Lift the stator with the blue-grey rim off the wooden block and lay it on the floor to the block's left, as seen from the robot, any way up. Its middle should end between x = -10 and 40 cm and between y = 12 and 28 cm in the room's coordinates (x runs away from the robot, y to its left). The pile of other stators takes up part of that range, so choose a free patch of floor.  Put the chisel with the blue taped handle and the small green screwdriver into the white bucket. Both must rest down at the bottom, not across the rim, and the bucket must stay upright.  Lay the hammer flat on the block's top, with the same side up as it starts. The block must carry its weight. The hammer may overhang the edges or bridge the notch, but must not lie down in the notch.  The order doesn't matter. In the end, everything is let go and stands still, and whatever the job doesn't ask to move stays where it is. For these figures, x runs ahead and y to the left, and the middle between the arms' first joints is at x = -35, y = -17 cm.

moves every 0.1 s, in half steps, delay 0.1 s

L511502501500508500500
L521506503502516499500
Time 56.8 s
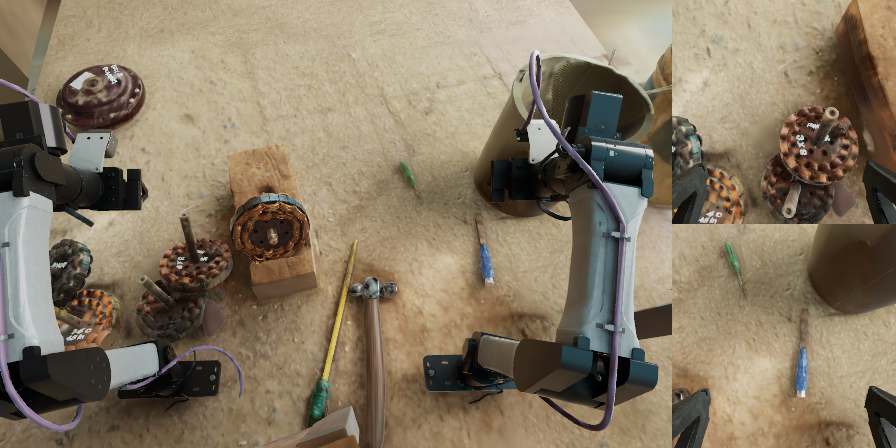C562 R579652352499587549600500501090 L402651347498588547600501502090

L537510503500528497500
L552512505502538496500
L565510508505546493500
L572510510506552492500
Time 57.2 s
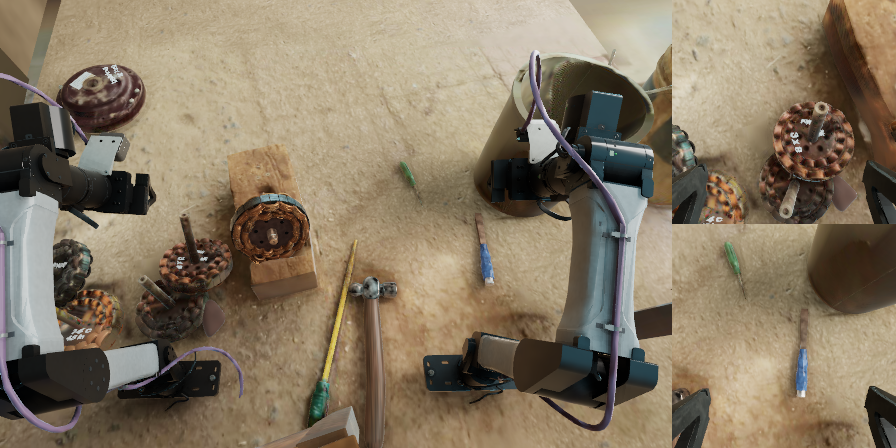C562 R579652352499587549600500501090 L408654347505589545599500488090

L573508511508554493500
L577506513509556492500
L577508513509558492500
L577510513508558491500
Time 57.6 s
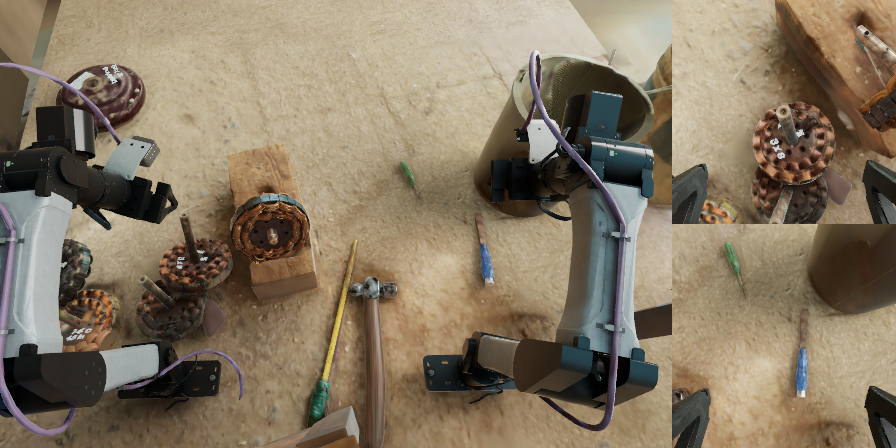C562 R579652352499587549600500501090 L418656347519589542593498463090

L577512513506558492500
L577512513505558490500
L579512512506558489500
L577512510506558489500
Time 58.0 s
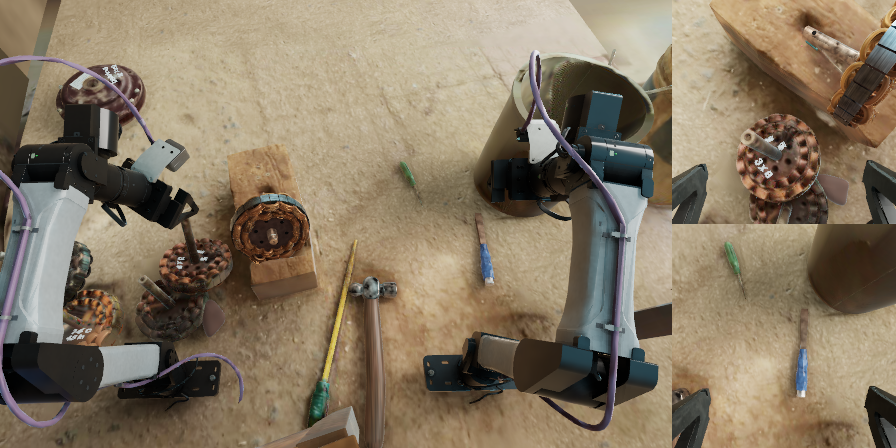C562 R579652352499587549600500501090 L428659349531588535580496440090

L579512509506558489500
L579512509506558489500
L577510507506556489500
L572504507508552488500
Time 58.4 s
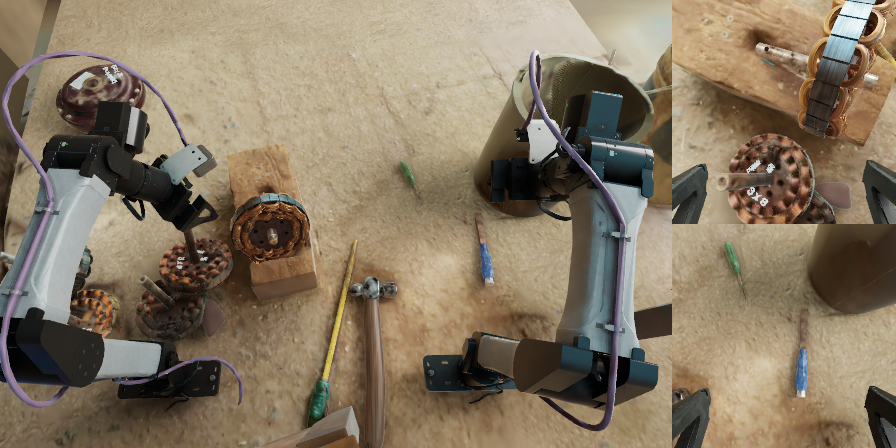C562 R579652352499587549600500501090 L439663349542587525561493421090

L558496506508542488500
L549490508508536488500
L545486509508532488500
L542488506506530489500
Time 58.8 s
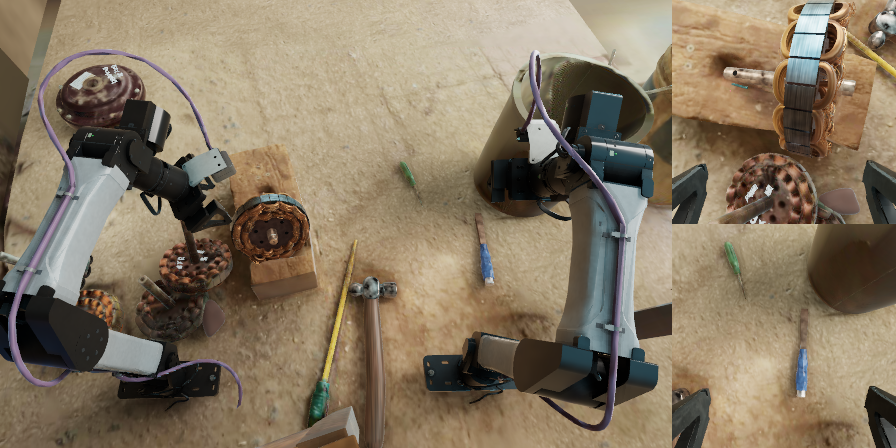C562 R579652352499587549600500501090 L445665350548586518545493411090

L539490503505526490500
L531488500505520490500
L530488498502518490495
L528488499502518490495
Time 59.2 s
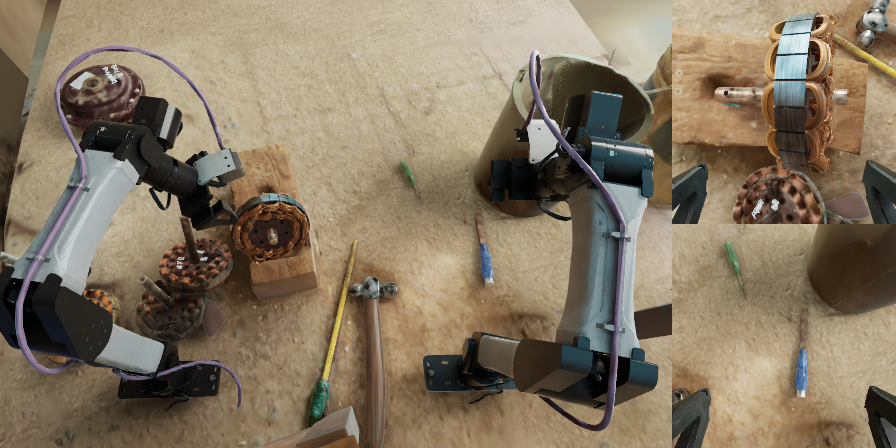C562 R579652352499587549600500501090 L448665350550585514537494407088

L531490500502520490500
L530492498501518492500
L523490496501514492500
L519486494501510492500
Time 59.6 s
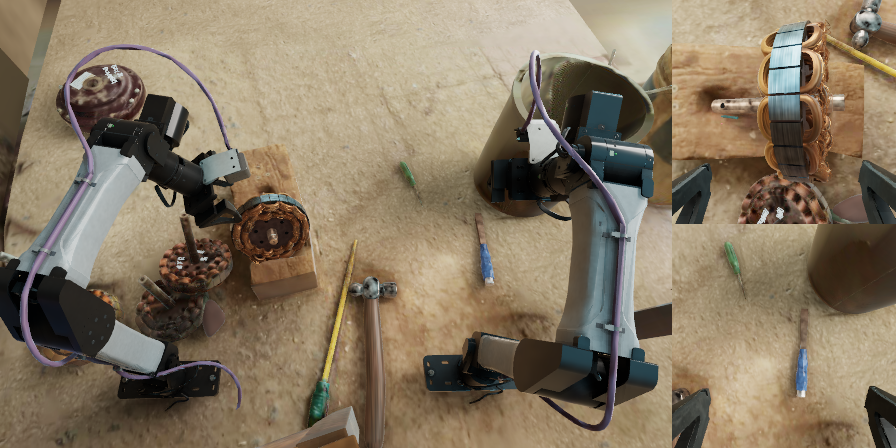C562 R579652352499587549600500501090 L451666351551585512531495405085

L515486495499506490500
L513486494498506491500
L513486494498504491500
L513486494499504493500
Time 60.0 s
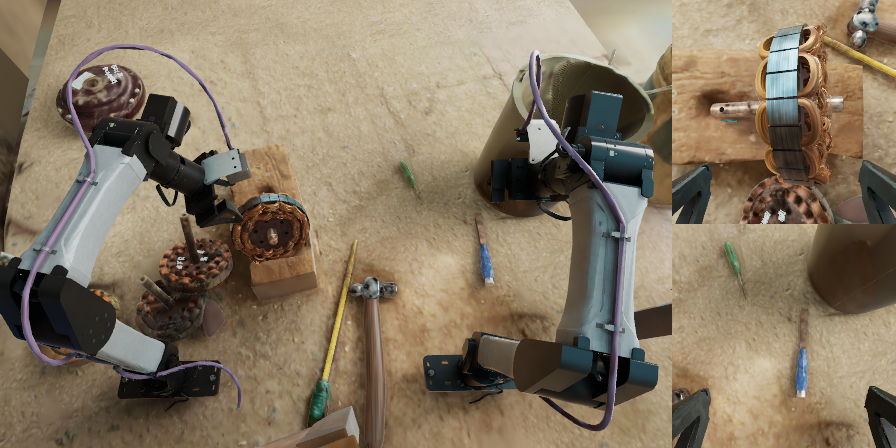C562 R579652352499587549600500501090 L451666351552585512529495405085

L513488494498504491500
L512488495498504491500
L512488495498504491500
L512488495499504493500
L513488494499504493500
L512488495499504493500
L512488495499504493500
L512488495499504493500
L512488495499504493500
L512488495499504493500
L512490495499504493500
L509492495498504494500
L505496496
L503498497
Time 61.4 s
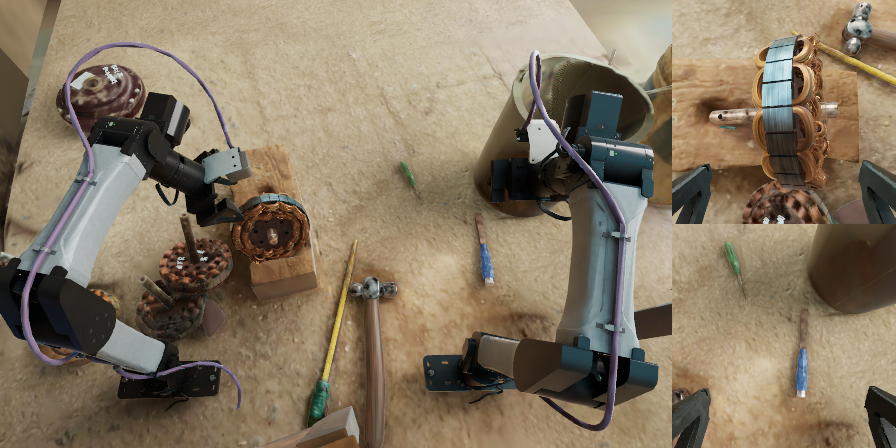C562 R579652352499587549600500501090 L452664351554583511528494404085

hold
hold
L508510501493498498500
L513518502486498496500
L525534505475496492500
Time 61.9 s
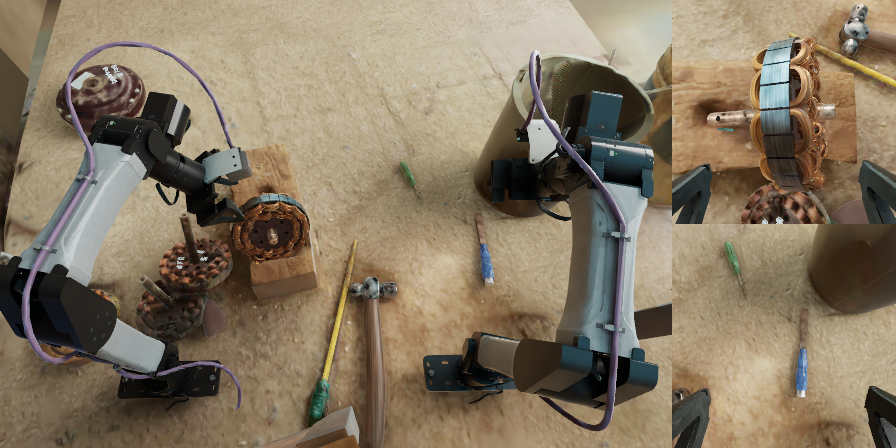C562 R579652352499587549600500501090 L453665351555583509527492404085

L535546507465494490500
L538548504468494490500
L535542501474494491500
L534536500486494493500
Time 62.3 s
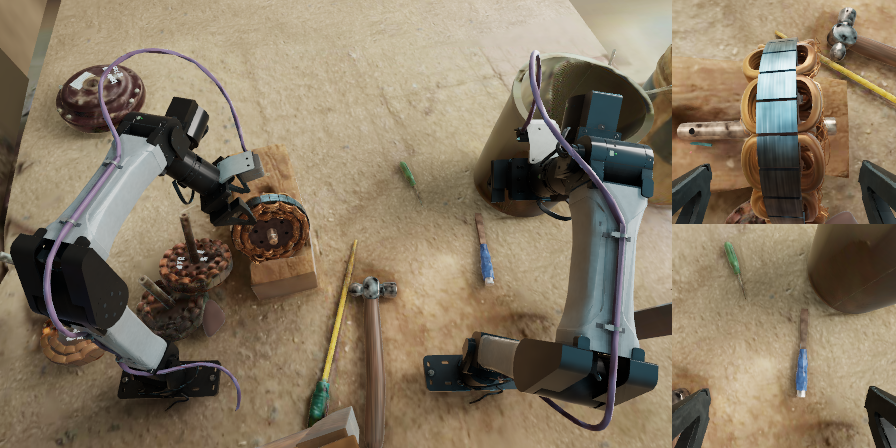C562 R579652352499587549600500501090 L458673352558582496527476407085

L536540498493494495500
L534548497495494497500
L533546501496494498500
L521528506499494498460
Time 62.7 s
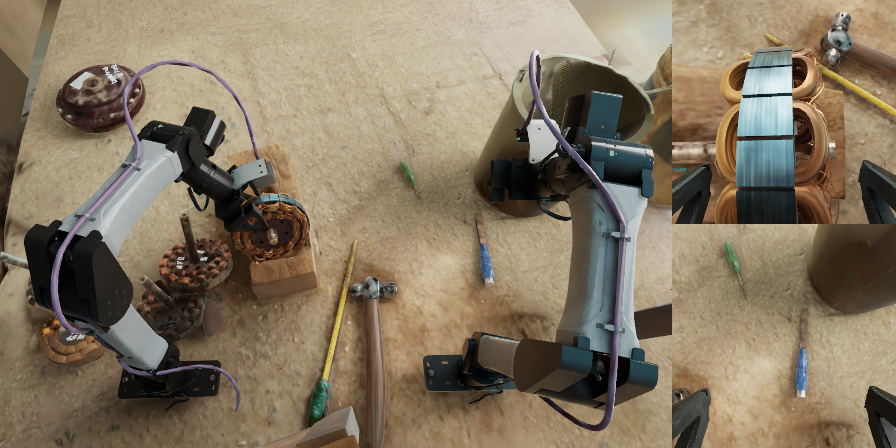C562 R579652352499587549600500501090 L463679351559581494527473408085

L511516509500494497460
L502512506499494498460
L500512503497496500460
L499512498497496500463
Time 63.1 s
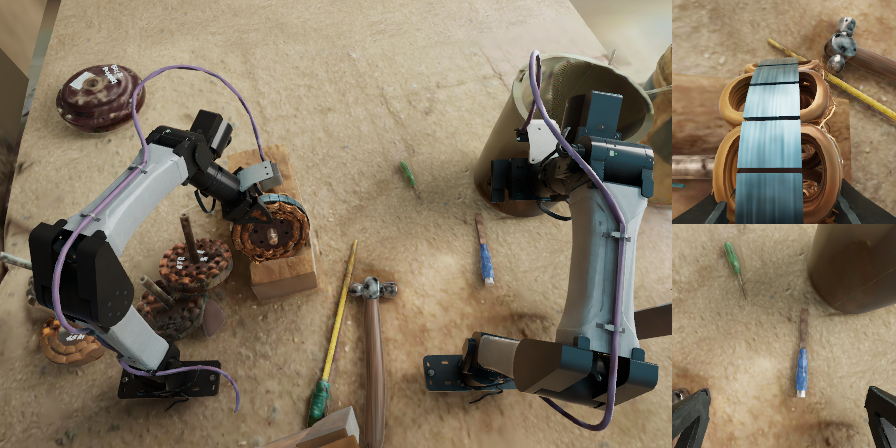C562 R579652352499587549600500501090 L465679351560580494528472408032

L497512503500498503469
L497512503500498503469
L498512504501498502469
L498496507
L501480510505498503490
L503460513508498503490
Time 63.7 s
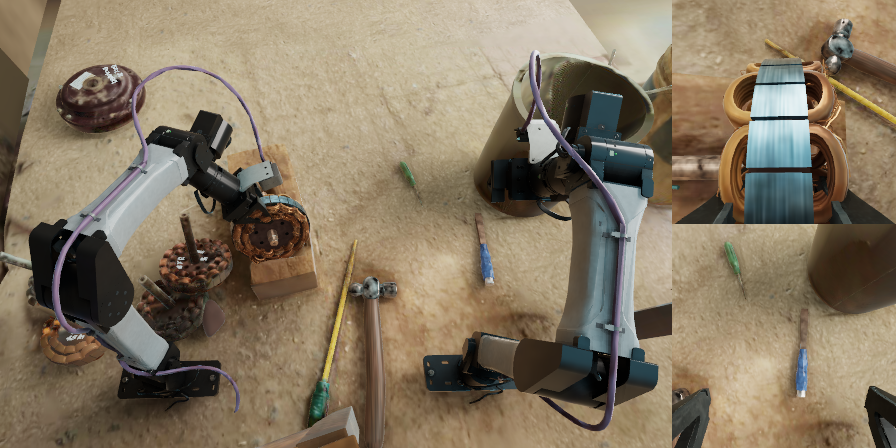C562 R579652352499587549600500501090 L465679351560580494528472408032

L504440517512498505490
L506418519515498503490
L506396519520496499490
L506372519525494492490
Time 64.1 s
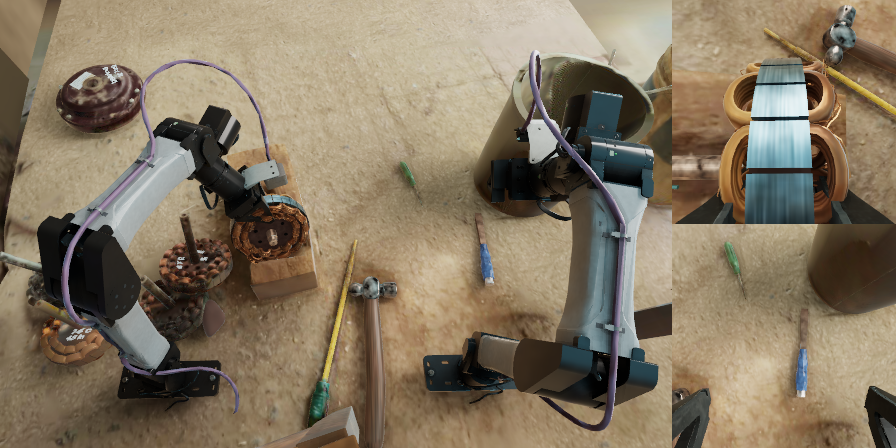C562 R579652352499587549600500501090 L465678351551585491529473408032

L510350518529496488490
L518348518531496481490
L523354515530498480490
L522384505523498478490
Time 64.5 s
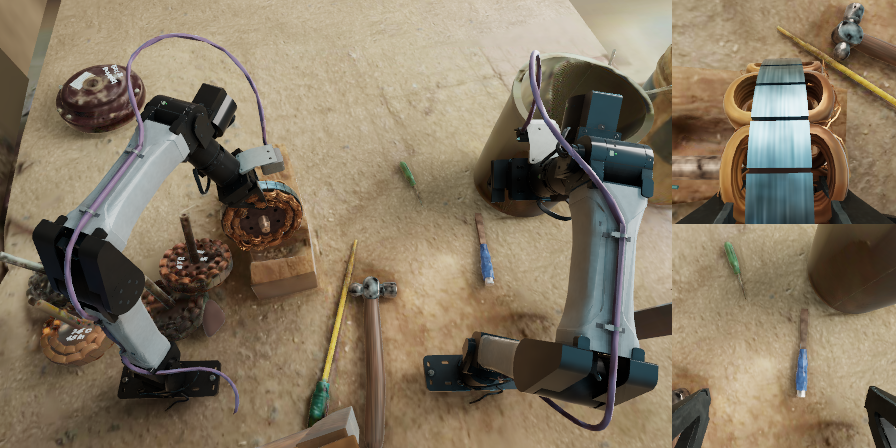C562 R579652352499587549600500501090 L464666355548588499531483406032

L520410493516498479490
L519428489511500480490
L522430492513500478490
L524428498516500476490
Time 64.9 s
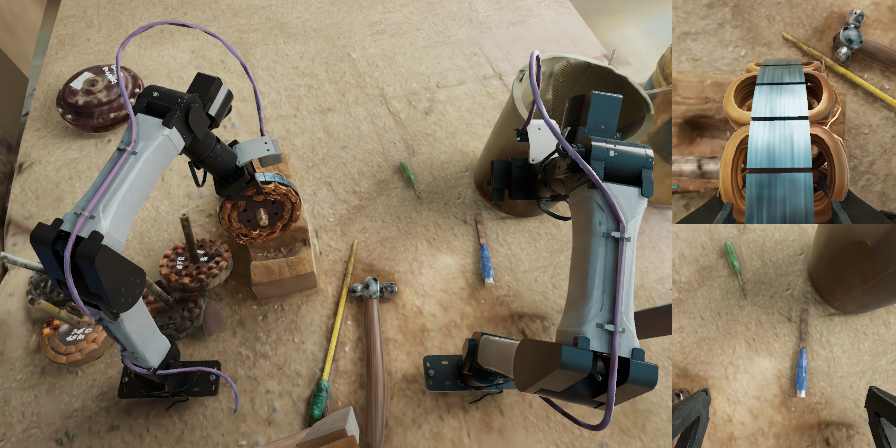C562 R579652352499587549600500501090 L463664354546589498532481407032

L525424502519500473490
L527422503520500475490
L527422503520500475490
L513416518524494476490
L499408533530490477490
L483398554534484478490
L468390570541480480490
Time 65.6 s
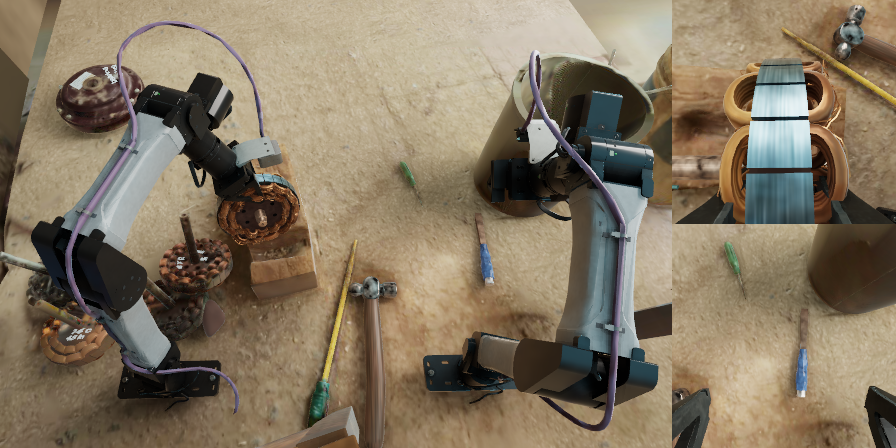C562 R579652352499587549600500501090 L461664356546589500534482408032

L469394566541480483490
L467396566544480483490
L465396564545482485490
L476398558544484483490
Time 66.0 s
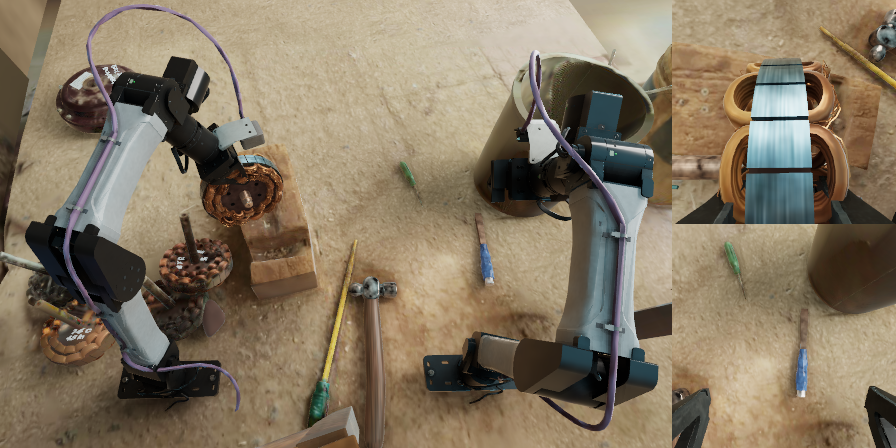C562 R579652352499587549600500501090 L453661364542590510544490411032

L467394566548482485490
L456394569552480487490
L462394567552482487490
L452396570551480488490
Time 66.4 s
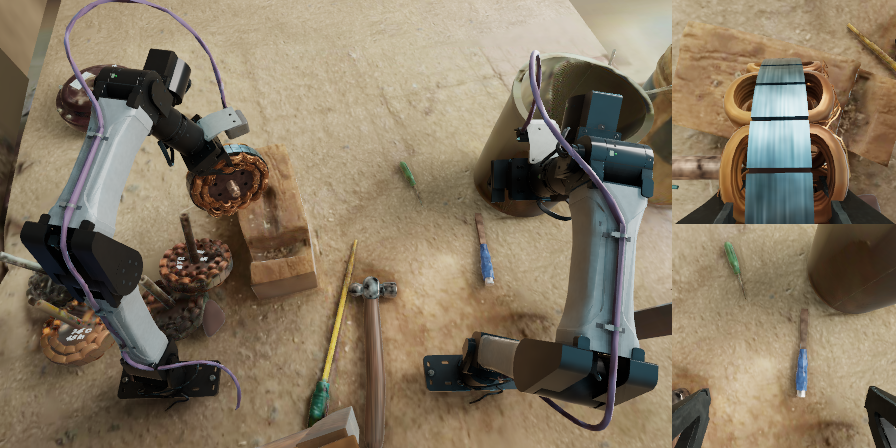C562 R579652352499587549600500501090 L444660370539591517552494415032

L445394574548478491490
L451394571546478489490
L441400566543476492490
L435406559542474493490
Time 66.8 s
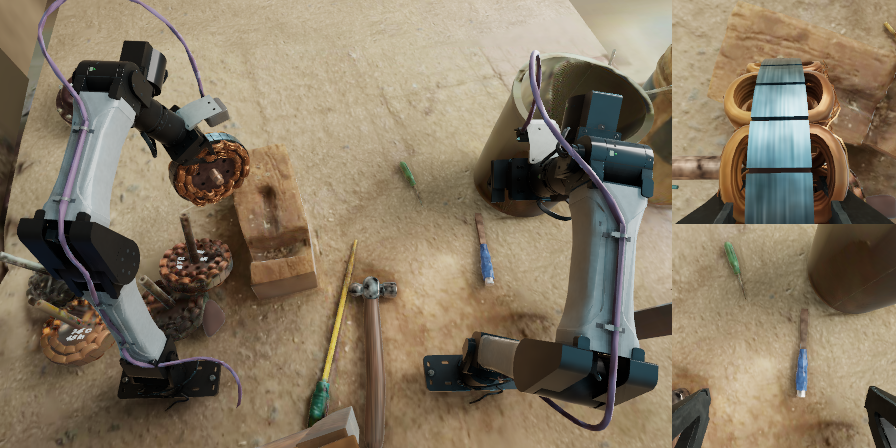C562 R579652352499587549600500501090 L434659377534591524561497421032

L438408551539476493490
L431412549539476496490
L428412548540474497490
L434412546540476497490
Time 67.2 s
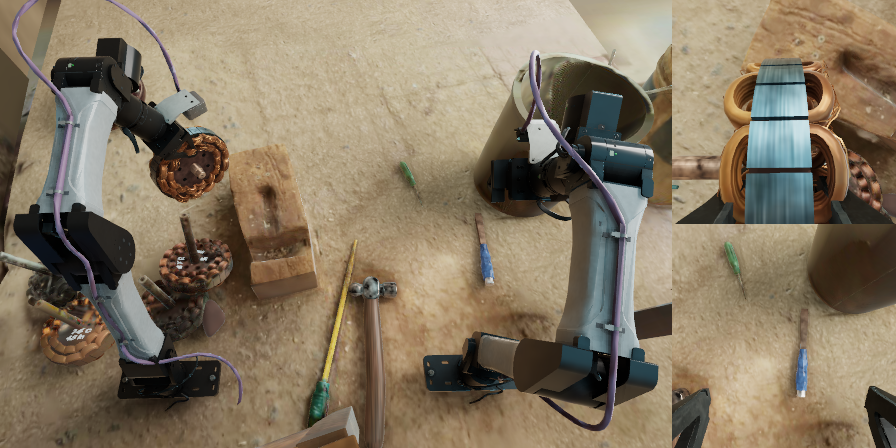C562 R579652352499587549600500501090 L422661381530592526571497429032

L433420545540474500490
L430428547538472501490
L438430545539474503490
L446452544543482500490
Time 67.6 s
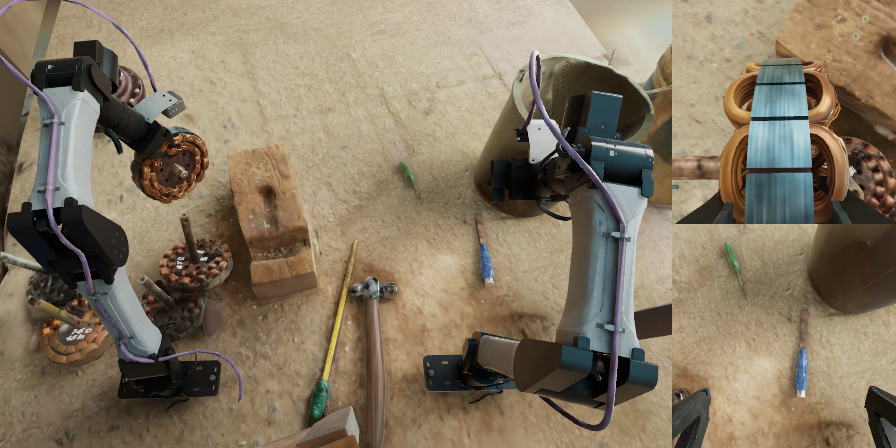C562 R579652352499587549600500501090 L411664382525593527579497439032

L451476545546488498490
L466466540547494496490
L481450533556498497490
L494430536564502498490
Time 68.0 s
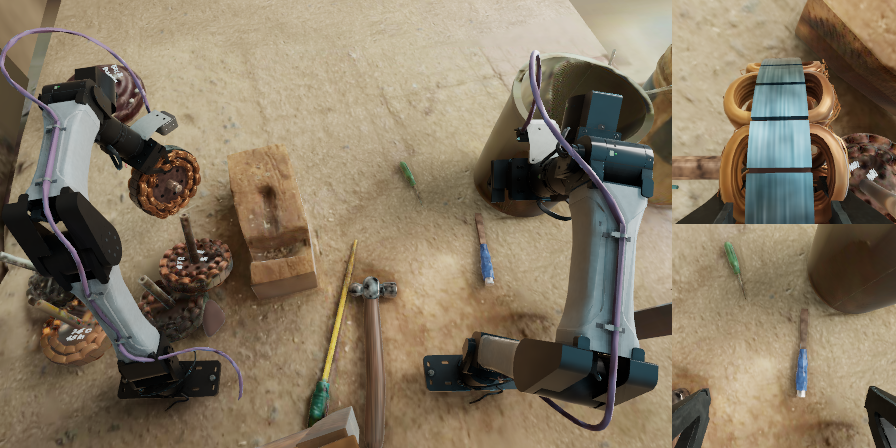C562 R579652352499587549600500501090 L404681382524595521583491445032

L504412541568504497490
L505416543567506495490
L505424546567506492490
L502410548567506495490
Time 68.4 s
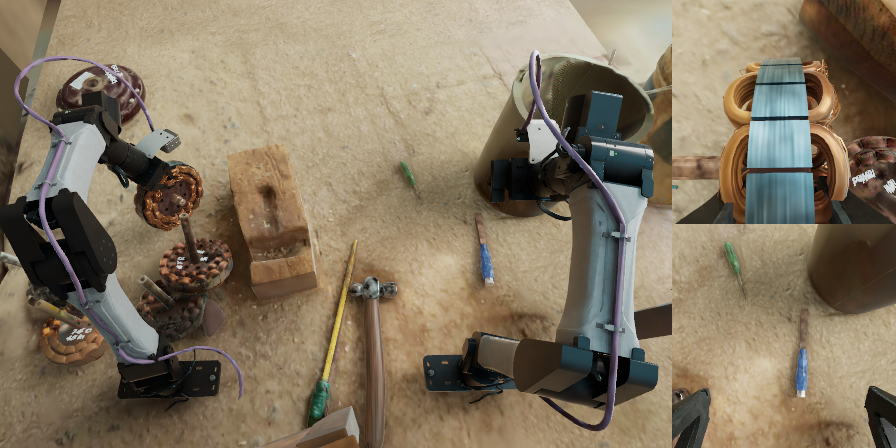C562 R579652352499587549600500501090 L404691380526593525583492445032

L500406552561504495490
L500402558559504495490
L501404565559504495490
L502412564554506493490
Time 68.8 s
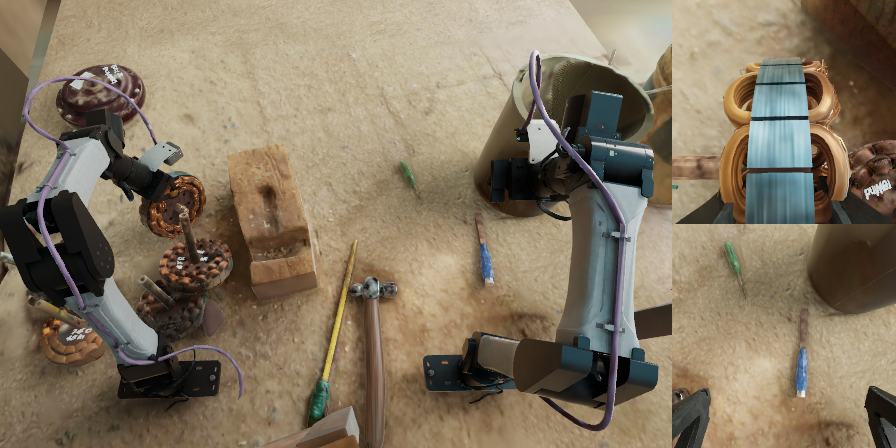C562 R579652352499587549600500501090 L403697379527592527583492445032

L500418555545504491490
L498432549535504488490
L491448539522502486490
L489462533511502482490
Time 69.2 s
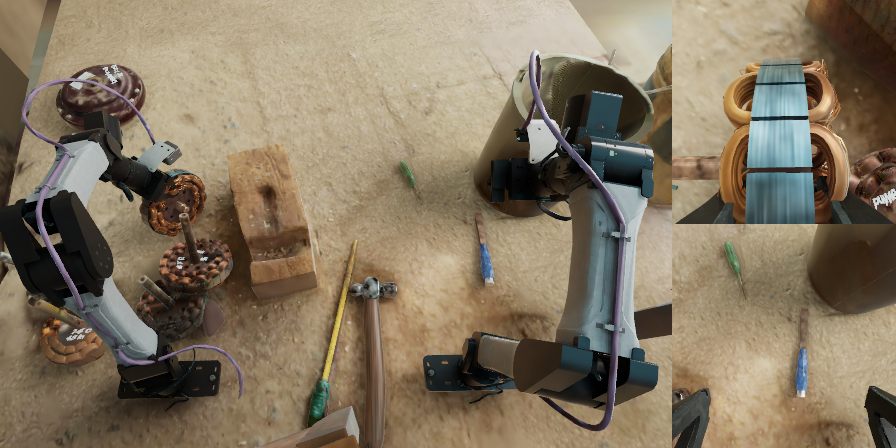C562 R579652352499587549600500501090 L402697380529591530583491444032

L487478527500502482490
L484494519494500481490
L482506516489500478490
L481516511486500478490
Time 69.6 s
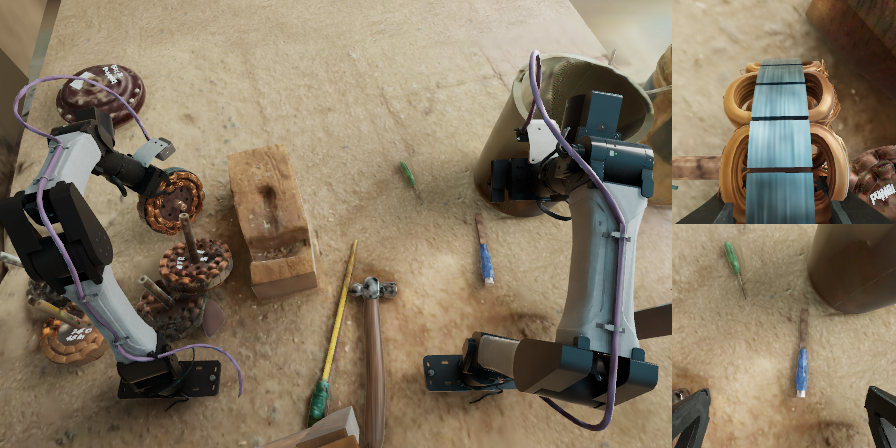C562 R579652352499587549600500501090 L399697382536590524582481446032

L484518509486502480490
L484522506487502482490
L487524506487504482490
L487526506487504482490
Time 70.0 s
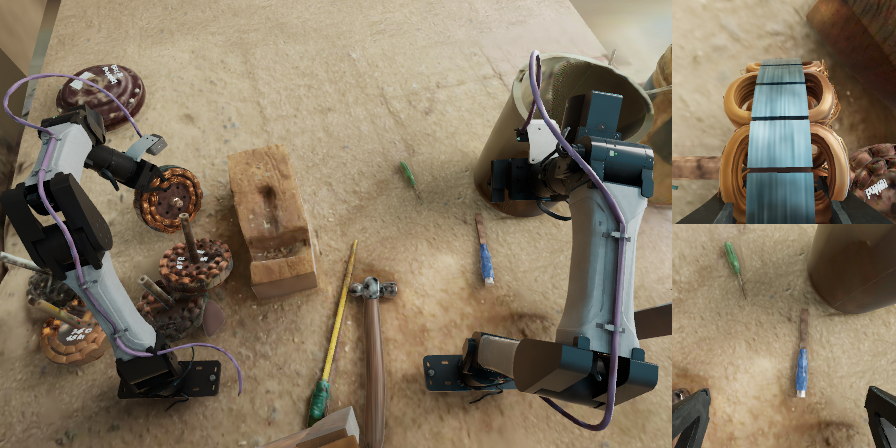C562 R579652352499587549600500501090 L396698384545587518580469448032

L488528505488504484490
L493528501492504488490
L493528501491504489490
L494530502490504488490
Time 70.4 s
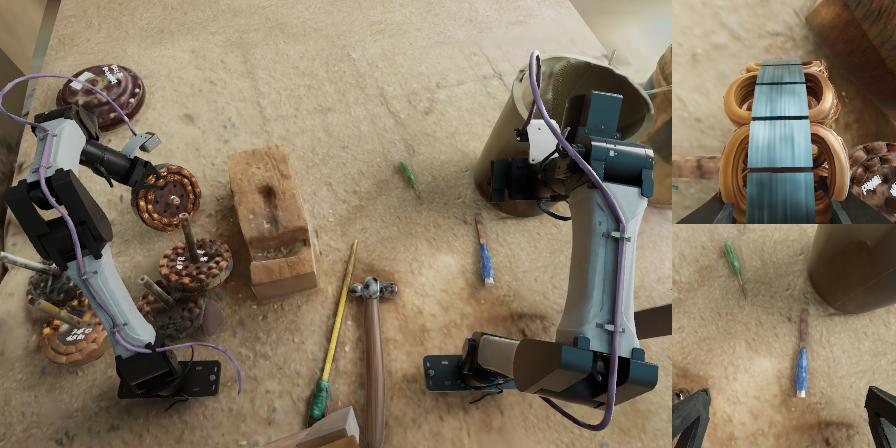C562 R579652352499587549600500501090 L394698385551585515578462450032

L491534505488504486490
L496532501491504489490
L497530497495504494490
L499528496497504497490
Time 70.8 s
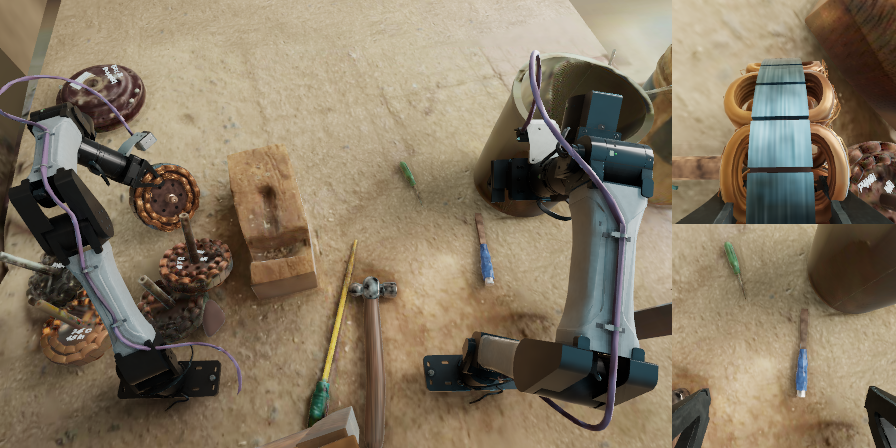C562 R579652352499587549600500501090 L393699386555582512576456452032

L500528497
L499528498
L500528497
L499528498
L499530498
L499528498
L499528498
L500528497
L499528498
L499528498
L500528497
L499530498
L499528498
L499528498
L499528498
L500528497
L500528497
L492528497497506500516
L485526495498506501516
